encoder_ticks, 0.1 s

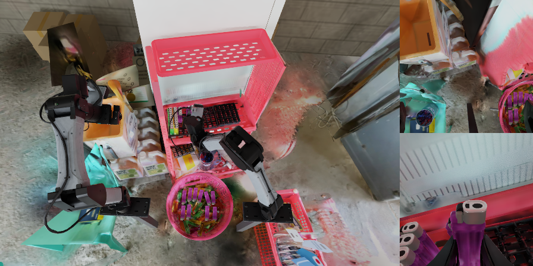R joints 47 130 73 38 33 26, 460 49 72, 94 21 -27, 14 -96 -25, 21. L joints 12 76 98 -84 7 11, 272 347 303, 47 -2 -88, -2 -100 1, 98. Camera -161 -19 981, 48 2 -88, 4 -100 0
2583,3531,2875,2485,2424,2347,21,2189,2913,3158,1091,2128,2178,98

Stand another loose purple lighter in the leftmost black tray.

2588,3549,2865,2472,2424,2346,14,2189,2913,3158,1091,2128,2178,98
